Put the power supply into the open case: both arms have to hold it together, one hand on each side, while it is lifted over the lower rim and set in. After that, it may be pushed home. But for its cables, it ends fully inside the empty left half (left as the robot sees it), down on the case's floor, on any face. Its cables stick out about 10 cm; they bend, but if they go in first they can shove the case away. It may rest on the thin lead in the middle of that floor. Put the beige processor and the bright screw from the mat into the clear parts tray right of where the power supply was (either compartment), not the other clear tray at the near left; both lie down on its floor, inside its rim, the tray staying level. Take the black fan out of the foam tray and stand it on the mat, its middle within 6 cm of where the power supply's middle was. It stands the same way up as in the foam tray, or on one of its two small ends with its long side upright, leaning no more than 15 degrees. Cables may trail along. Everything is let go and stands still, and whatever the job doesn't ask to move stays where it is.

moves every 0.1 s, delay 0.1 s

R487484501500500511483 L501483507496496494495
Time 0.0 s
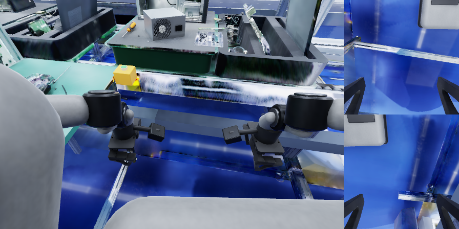C545 R561616321501600499504501600089e615528267 L467616325498600502500503400089e414528269

R473467501501500523483 L503465515492493487495
R469458502502500527473 L501454522491491485491
R472462498500501527484 L499457519490490486494
R471462498500501527473e497473477 L502458517489491486491e504484501
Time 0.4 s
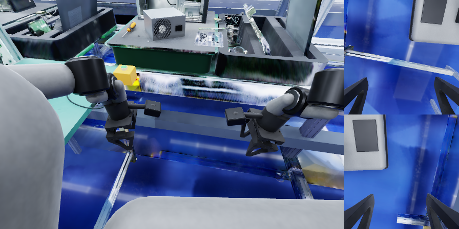C545 R551603323471596500504501600058e616522260 L469603330516598491510489401080e413523268

R471460501501501527483e496476480 L502456518490491485494e505486503
R472456506503502526473 L503454521492491485491
R472455507503502527484 L506454521492492485495
R471458504502501527473 L506456519490492485491
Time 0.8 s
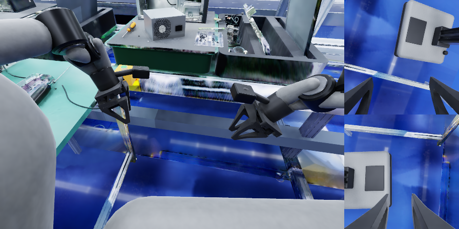C545 R537587322435576500503502600022e616515254 L469585336538591480520471406068e414519269

R473459505502501527483 L505455519490492484494
R484477502501501516495 L504473512495495491500
R497494502500501505500 L503492505499499497500
L504501499
